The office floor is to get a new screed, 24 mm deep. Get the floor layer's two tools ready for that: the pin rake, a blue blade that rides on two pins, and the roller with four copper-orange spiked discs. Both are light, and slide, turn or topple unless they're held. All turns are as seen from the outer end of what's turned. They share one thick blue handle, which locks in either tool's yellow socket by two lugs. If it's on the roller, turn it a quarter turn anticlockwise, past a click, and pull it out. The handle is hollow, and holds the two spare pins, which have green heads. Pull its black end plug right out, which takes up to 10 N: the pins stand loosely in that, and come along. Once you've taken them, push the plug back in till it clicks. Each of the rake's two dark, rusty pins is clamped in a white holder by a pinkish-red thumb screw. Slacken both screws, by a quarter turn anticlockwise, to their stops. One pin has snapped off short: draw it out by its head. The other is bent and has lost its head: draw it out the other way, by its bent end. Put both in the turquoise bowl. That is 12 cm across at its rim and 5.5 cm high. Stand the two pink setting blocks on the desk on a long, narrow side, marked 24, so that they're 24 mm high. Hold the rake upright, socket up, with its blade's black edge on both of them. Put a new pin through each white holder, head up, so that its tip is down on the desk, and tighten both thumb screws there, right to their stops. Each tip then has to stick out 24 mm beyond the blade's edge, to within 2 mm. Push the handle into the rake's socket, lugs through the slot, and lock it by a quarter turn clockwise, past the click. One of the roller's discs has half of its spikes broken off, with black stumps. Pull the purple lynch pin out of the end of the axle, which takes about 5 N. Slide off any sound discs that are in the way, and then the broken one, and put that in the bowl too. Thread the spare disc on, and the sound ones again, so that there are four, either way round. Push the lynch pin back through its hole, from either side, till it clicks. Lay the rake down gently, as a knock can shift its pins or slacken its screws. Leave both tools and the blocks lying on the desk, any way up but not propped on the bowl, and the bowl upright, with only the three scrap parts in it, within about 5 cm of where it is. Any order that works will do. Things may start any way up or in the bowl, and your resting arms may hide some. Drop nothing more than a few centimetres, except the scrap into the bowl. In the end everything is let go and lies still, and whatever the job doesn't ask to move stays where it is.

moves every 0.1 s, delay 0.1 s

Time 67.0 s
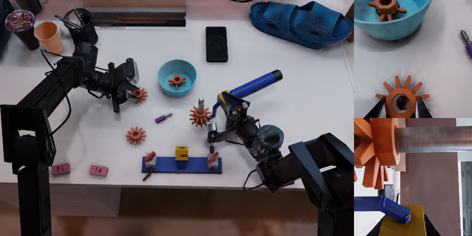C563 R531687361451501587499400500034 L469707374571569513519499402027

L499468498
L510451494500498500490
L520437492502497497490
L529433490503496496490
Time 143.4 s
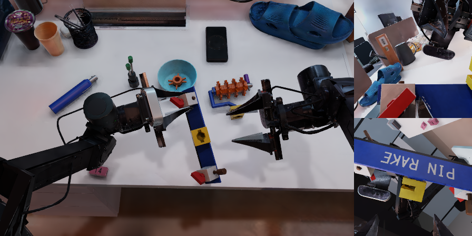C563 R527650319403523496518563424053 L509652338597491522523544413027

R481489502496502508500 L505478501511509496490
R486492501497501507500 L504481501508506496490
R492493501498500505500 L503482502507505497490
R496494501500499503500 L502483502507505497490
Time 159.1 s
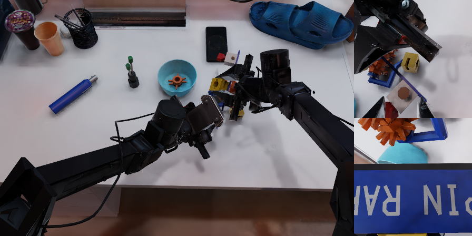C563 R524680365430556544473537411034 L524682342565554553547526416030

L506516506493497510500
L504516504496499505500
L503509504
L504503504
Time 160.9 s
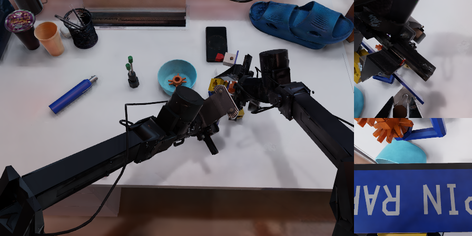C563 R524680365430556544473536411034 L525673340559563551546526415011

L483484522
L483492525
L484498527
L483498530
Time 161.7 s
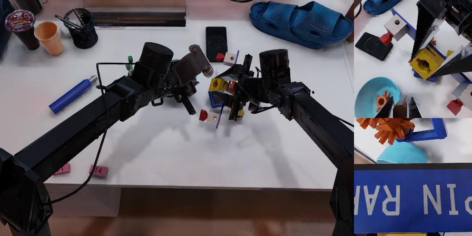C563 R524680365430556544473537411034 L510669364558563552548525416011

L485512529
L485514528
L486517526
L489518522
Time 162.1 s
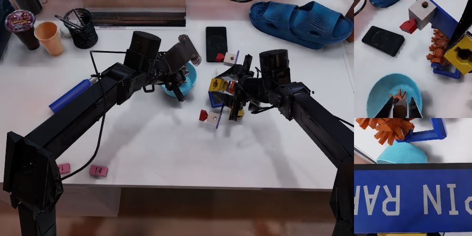C563 R524680365430556544473537411034 L504675375558564551548524416011

L491517519
L493512516
L497509511502502499490
L500508506502502499490
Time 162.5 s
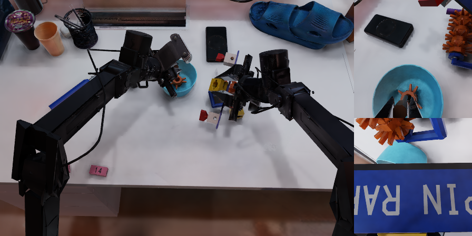C563 R524680365430556544473537411034 L500682381557564551548524416011

L501507504
L500507503
L500507502
L500507501
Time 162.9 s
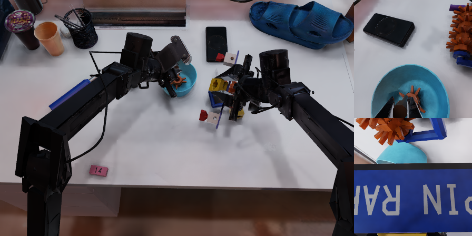C563 R524680365430556544473537411034 L501686382558563551547525416011

L499506502
L499506502
L500505501
L501502500
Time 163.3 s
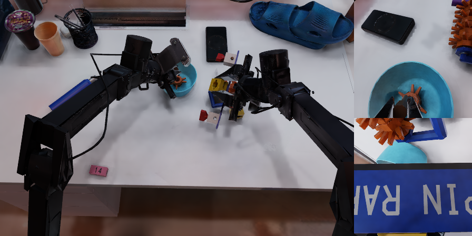C563 R524680365430556544473537411034 L500689383558563551547525416011

hold
hold
hold
hold
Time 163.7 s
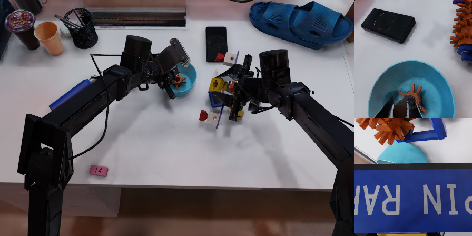C563 R524680365430556544473537411034 L500689384558563551547525416011

hold
hold
hold
hold
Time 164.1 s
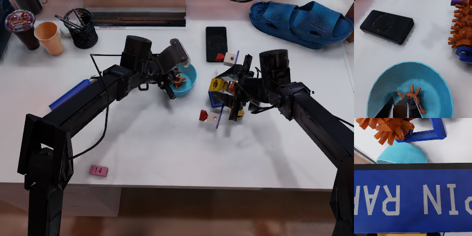C563 R524680365430556544473537411034 L500689383559563551547525415011

L500499500500500500519
L500499500500500500519
L500499500500500500515
hold
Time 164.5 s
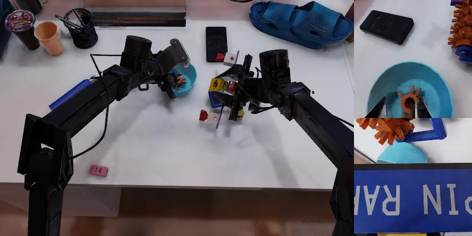C563 R524680365430556544473537411034 L500689383559563551547525415028

hold
hold
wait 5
R500493497508497501490 L500485499
R500486494516495501490 L501470498499500499500
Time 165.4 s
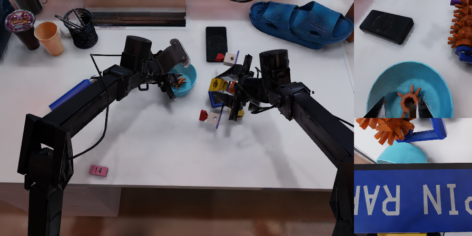C563 R524680365430556545473538411034 L500689383559563550547525415028

R499486496513495502490 L501473498
R497482496515494502490 L504471491496500493500
R498482493518493502490 L506473484491500488500
R498486494514494501490 L505480487492500490500
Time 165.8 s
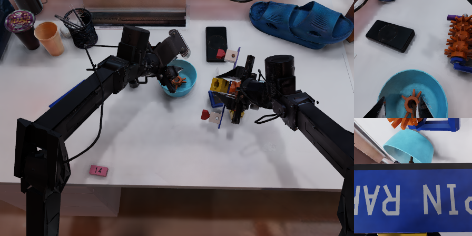C563 R524676362427546550478554419034 L502678381563562547547517414028

R498483496516494502490 L507475487492499489500
R498481493518493502490 L507473483490499487500
R498479491521492502490 L509466479488499484500
R498476491523492502490 L510463478488500482500
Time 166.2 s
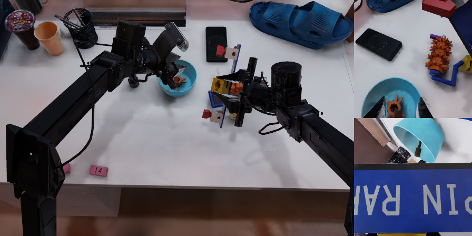C563 R524672360423536553482567428034 L504670376570557542550503413028

R498476491524492502490 L510467478487500483500
R498476491524491501490 L510469478486500483500
R498476491524491501490 L509468478486499483500
R499476490524492501490 L509467478487499483500
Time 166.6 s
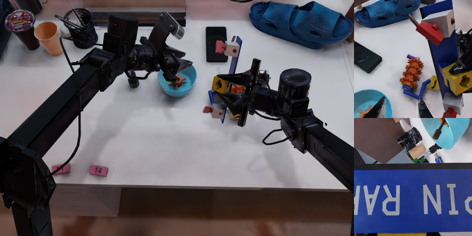C563 R524663356417519552487585449034 L507655368582546534548476416028

R499477490524492502490 L510466480487499483500
R499477490524492502490 L511465480488500483500
R499477490524492501490 L512465479487500483500
R500479491523493501490 L511466479488500483500
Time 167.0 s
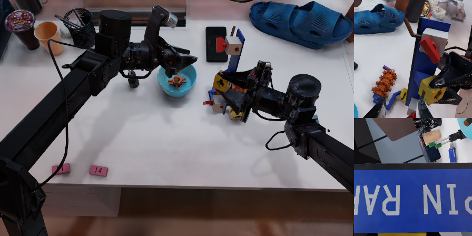C563 R524656353412505548489595470034 L510645362589535530543457421028

R500488495515496501490 L507477486492500489500
R500491496513497501490 L506480489493500490500
R500493496512497500490 L506483490493500491500
R500492496512497500490 L506481489494500491500
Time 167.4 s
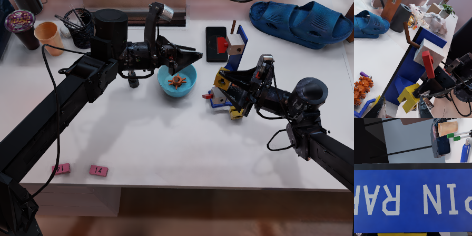C563 R524650350409494541489599490034 L513635356593524527536441428028

R500493498510498501490 L505483490495500492500
R500498501506499501490 L506487493496500494500
R501500503 L507491496497500495500
R501501503 L508493497498500496500
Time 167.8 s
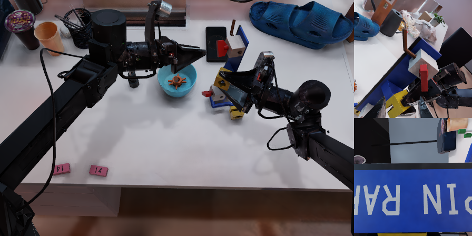C563 R524649348407490536489599499034 L515630353595518525531434431028

R501501503 L507493497498499496500
R501501503 L507493497498499497500
R501501503 L506494498498499497500
R501501503 L505494499499499497500
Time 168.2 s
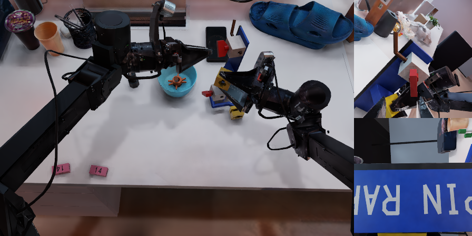C563 R524648348407490536489599499034 L517629352596515524528431433028

R500500503 L503494501
R500500502 L502497501
L500499501
L500499502
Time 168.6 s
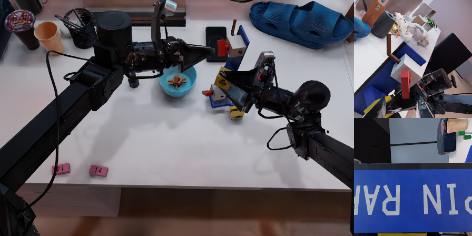C563 R524649349408490537489599499034 L518627352596514524527430434028

L500499502
hold
hold
hold
hold
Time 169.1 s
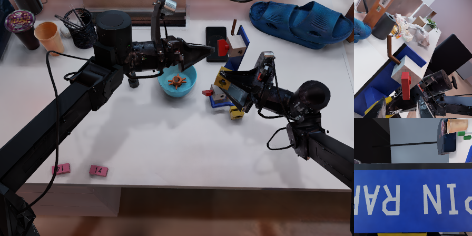C563 R524649349408490538489599499034 L518627352596513525527430434028

hold
L511501501500499499500
L521502502501498498500
L523503504
L517505507
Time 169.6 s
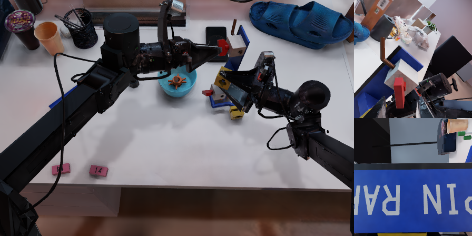C563 R524649349408490538489599499034 L524628352596512526527431433028

L509502507
L505500505
L503500503500500500471
L502501502499500500471
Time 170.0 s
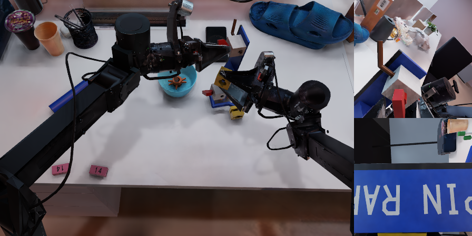C563 R524649349408490538489599499034 L526628353596512527527431433023

L501502502499500501483
L501502501500500500489
L501502500500500500489
L501502500500500500489
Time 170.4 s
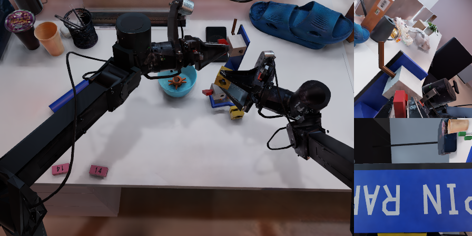C563 R524648349408490538488599499034 L526628353595512527528430434011

L501502500481498495490
L501502500463496490490
L500502500451495486490
L500501500448495485490
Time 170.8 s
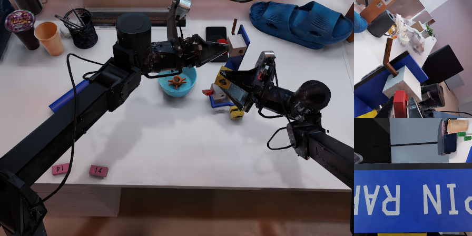C563 R524649349408490538489599499034 L526628354595512527523414455011

L500501500447495485490
L500501500447495484490
L500501500447495484490
L500501500447495484490
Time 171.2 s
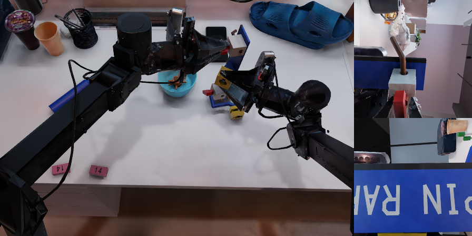C563 R524649349408490538489599499034 L526628354595512528505403524011

L500501499447495484490
L500501499447495484490
L500501499465497490490
L500501499483499495490
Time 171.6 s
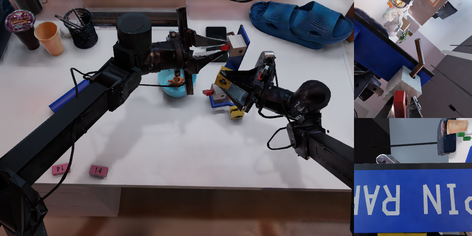C563 R524649349408490538488599498034 L526628354595512528487432572012

L500501499493500498515
L500501499496500499515
L500501499498500499512
hold
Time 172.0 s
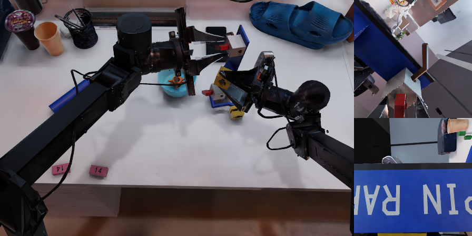C563 R524649349408490537489599499034 L526628354595512528486436576024

hold
hold
hold
L490498496
L479497493
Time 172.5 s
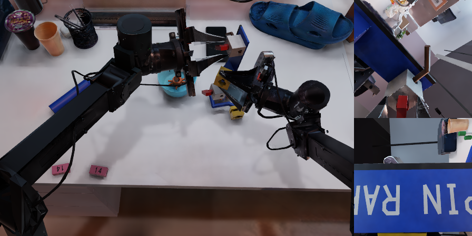C563 R524649349408490537489599499034 L526629354595512527486437576024

L481508486496505504500
L486521482492509508500
L494523485492507507500
R503499498505498495490 L496525482491508508505
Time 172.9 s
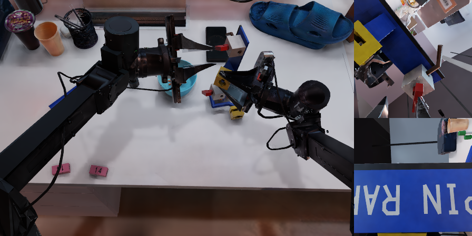C563 R524649349408490537489599499034 L520633349596518521493441581024

R505499495510494490490 L494527480491509509505
R505498495509494491490 L494520484493508507500
R504496493511493491490 L494522483493508507500
R504498491512492489490 L493526482492509508500
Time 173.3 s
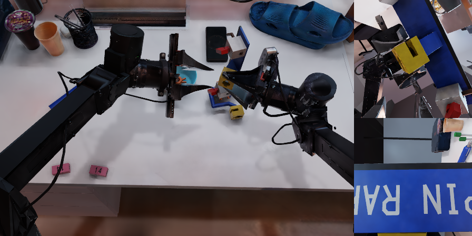C563 R526649349405496532499600508034 L519642342595529508508450586029

R502498492510493491490 L495523485492508507500
R503499492511493491490 L494525484491508508505
R505501491512492489490 L493528480490510508505
R504500491509493491490 L494523484492508506500
